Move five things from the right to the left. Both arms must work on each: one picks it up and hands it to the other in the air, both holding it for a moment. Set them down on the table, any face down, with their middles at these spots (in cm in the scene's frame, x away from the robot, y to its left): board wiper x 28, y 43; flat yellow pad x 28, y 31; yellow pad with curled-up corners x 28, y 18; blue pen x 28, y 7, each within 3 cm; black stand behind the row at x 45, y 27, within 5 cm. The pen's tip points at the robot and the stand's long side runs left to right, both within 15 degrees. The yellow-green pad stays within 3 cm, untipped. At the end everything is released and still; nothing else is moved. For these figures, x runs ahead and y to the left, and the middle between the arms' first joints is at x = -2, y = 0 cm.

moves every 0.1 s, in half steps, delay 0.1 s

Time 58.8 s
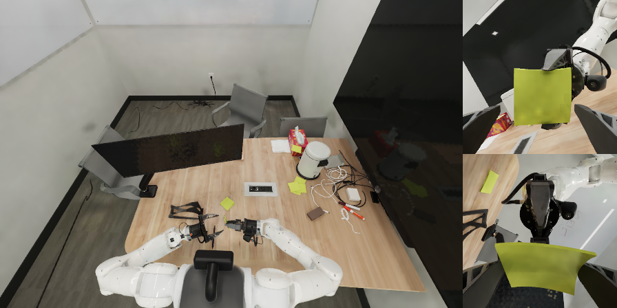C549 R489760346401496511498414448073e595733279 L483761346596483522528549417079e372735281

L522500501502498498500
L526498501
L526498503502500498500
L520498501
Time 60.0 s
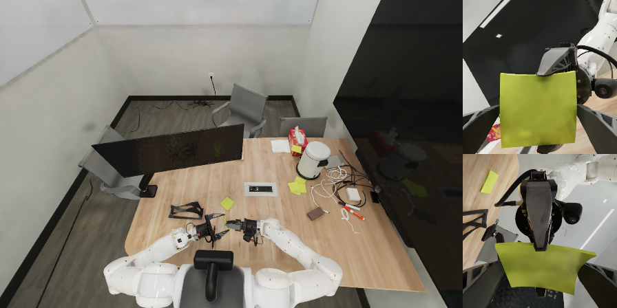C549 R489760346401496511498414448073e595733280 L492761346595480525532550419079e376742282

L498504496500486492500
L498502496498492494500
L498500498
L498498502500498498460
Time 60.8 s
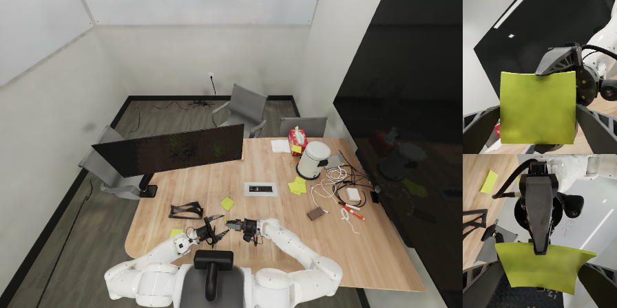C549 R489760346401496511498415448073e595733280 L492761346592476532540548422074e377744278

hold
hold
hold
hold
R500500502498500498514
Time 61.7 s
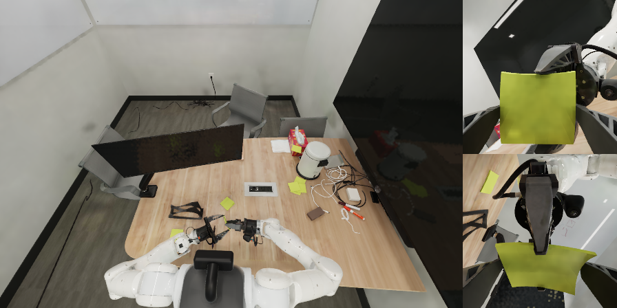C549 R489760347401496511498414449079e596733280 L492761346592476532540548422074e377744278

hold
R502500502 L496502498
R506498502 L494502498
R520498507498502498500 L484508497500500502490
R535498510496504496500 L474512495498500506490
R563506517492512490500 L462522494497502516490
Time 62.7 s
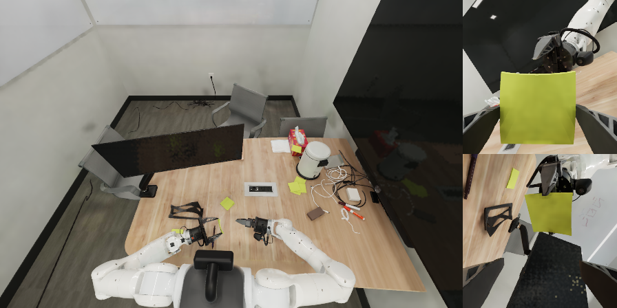C549 R508763352404510526480410462079e601721272 L481768344596498529526551418074e369731277

R629540520470534467500 L450534502490508551490
R629538520472534467500 L450532502492510550490
R627536522473534469500 L452532502492510550490
R625536522473534469500 L450532504492508548490
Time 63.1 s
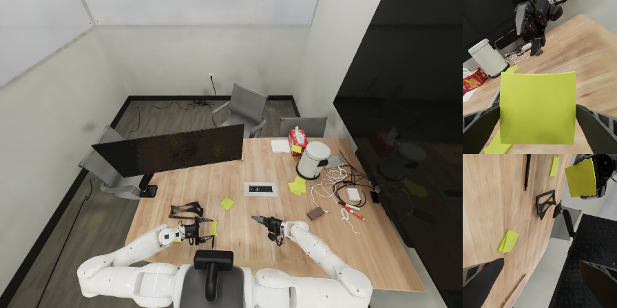C549 R534771357418538544454412489079e604706265 L471777344591535521501549413074e365717278

R625534524473534469500 L452530504492508548490
R625532526473534469500 L452532504492508548490
R625530526475534469500 L452530506494510548490
R623530526475534471500 L454530506492510548490
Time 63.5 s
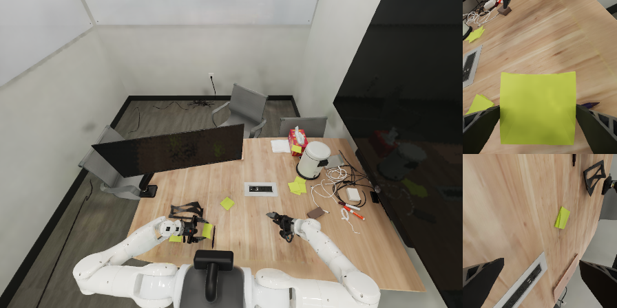C549 R559780362442564550437425521079e604699262 L460786343573568512478539410074e364714280

R621530524475534471500 L458528506492508546490
R617530527475534471500 L460530508494508546490
R613530529475534473500 L458534504492510546490
R610530531475534475500 L462536504492508542490
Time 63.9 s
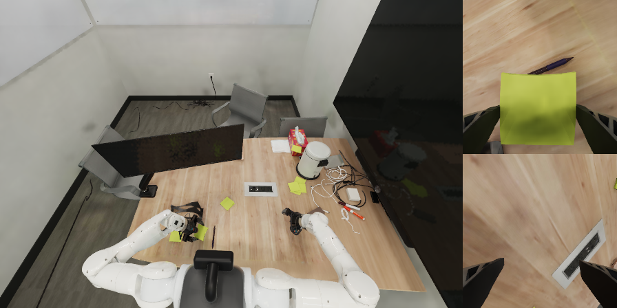C549 R586787366472584546431449552079e604702263 L450793343544590502461521410074e367722286

R608532531475534475500 L464540506492506538490
R602530533477532475500 L472540503494506532490
R596530536477530477500 L476536503495504526490
R586526536479528479500e472576575 L484526501495504518490
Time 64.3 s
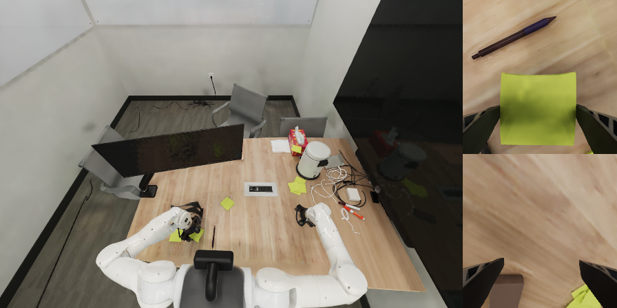C549 R612794369501595531439476576079e603713273 L442801344518598496453505412074e372729293

R576524538483526481500e464568582 L490518500497502512490
R557528529485522487500 L496510500
R545522526487518489500 L498504500e497480512
R531512523492512492500 Le495476512
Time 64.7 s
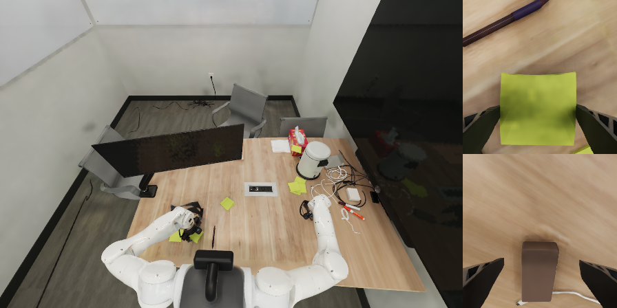C549 R631800373522597514454498589079e596725287 L442804343511599494451500413074e374730297

R515506519496508496500 L492500504
R505502514 L496500500
R498500508 L496502500
R496500504
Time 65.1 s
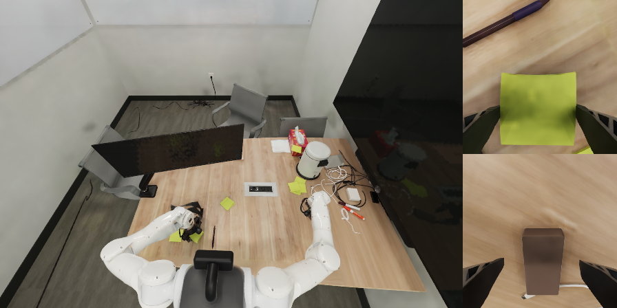C549 R634801375524596511457500590079e593726294 L441804344511599494452500413074e374728298

hold
hold
hold
hold
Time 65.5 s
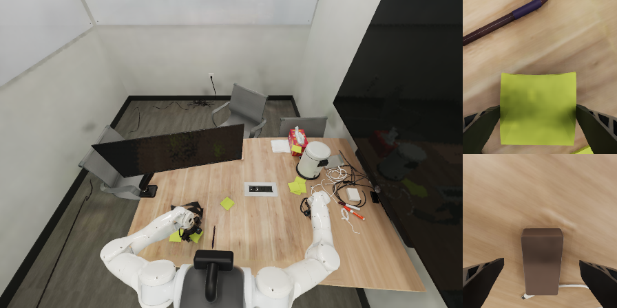C549 R633801376524596511457500590079e593726294 L441805344510599494452500412074e374728298

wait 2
R500510500 L500506500
R500522502 L500514500
R500538498 L502528498
R498548498 L504536498
R498546496 L504532496e504500508
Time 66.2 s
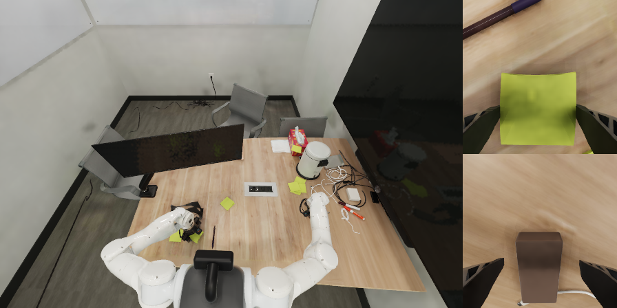C549 R633805376524596512457499590079e592728295 L440808344510599495452500412074e374729298

R498540496 L504526496e502496510
R498528496 L500516500
R500518496 L500510500
R500508498498500500460 L504504500500502498514
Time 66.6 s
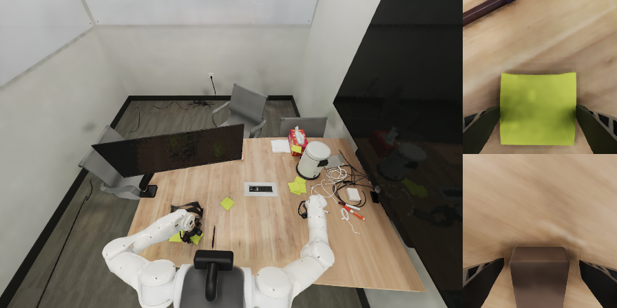C549 R633812376524596512457500590079e590730297 L440813344510599494452500412074e375729299

R502504498498500500460 L506502498500502498507
R500500500500500500460 L504502498500500500506
R500500500500500500460
R502500498500500500460
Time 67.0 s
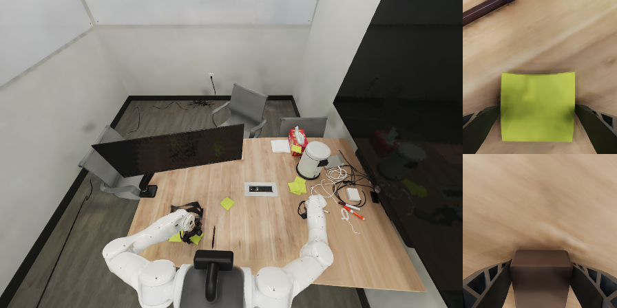C549 R633813376523597511457500590049e589730297 L440813344511599495452500412079e375729299

R504500498500502500460
R502500498
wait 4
R502494500 L500496500
R500488500 L500492500
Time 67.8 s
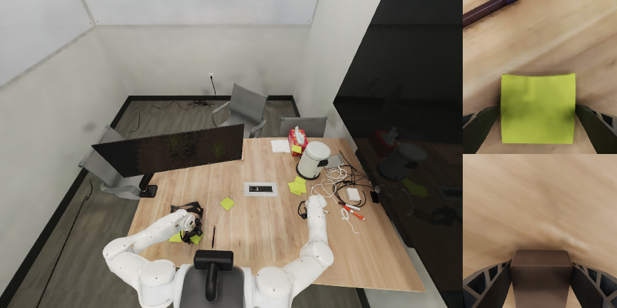C549 R633813376524597511457500590049e590730297 L441813344511599494452500412079e375729299

R490472498500500504490 L500480504
R482458497500500508490 L498470506500500498500
R464444492503502516490 L513458511499500488500
R445436487503504522490 L527448515497500482500
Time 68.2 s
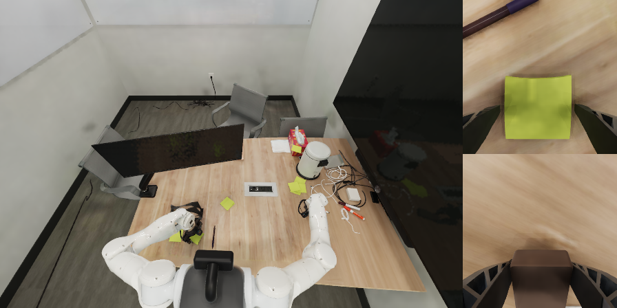C549 R629806375518598511458498591049e592728294 L442809343513599493451500413079e374728299

R427434479504506532490 L551446524499498472500
R411436476502506538490 L571448527496498462500e500492508
R401444473502508542490 L585456528494498454500e509504512
R393452473502508544490 L592462532496498452500
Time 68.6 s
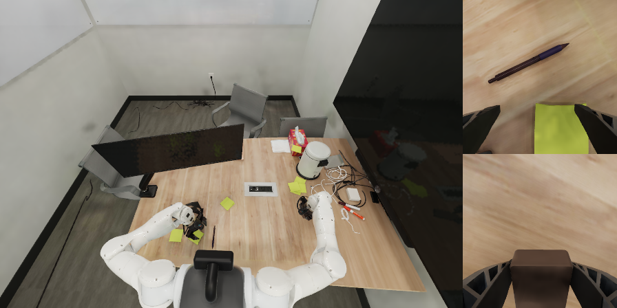C549 R611793372493599513465485592049e597724287 L454799346535593489452508412079e375727300

R392460467502508544490 L595466530494496450500
R390464467502508546490e522464453 L595468528492498448500
R392468465500508546490e520460455 L595470528494498448500
R398464467500510544490 L595472528494496450500
